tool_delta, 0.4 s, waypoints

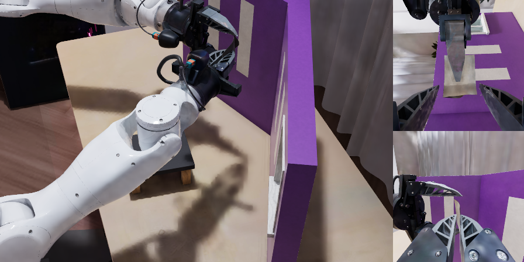R 67 738 965, 49 -1 87, 87 0 -49, 5. L 76 738 998, 76 1 -65, 0 100 1, 68. Camera 1033, 0 70 71, 100 -1 0

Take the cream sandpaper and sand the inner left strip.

R500500500500500500495 L499499501501500501483
